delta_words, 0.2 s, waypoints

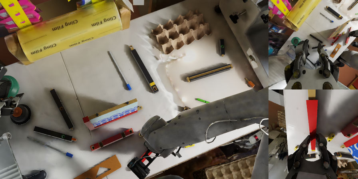R 73 1050 126, 0 100 0, -72 -1 69, 19. L -320 747 226, 29 76 58, 89 0 -46, 28. Camera 1063, 0 95 30, 100 0 0

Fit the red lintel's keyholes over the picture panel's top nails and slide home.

R right 1 up 28 near 1 tipaway 0 close 15 L tipaway 0
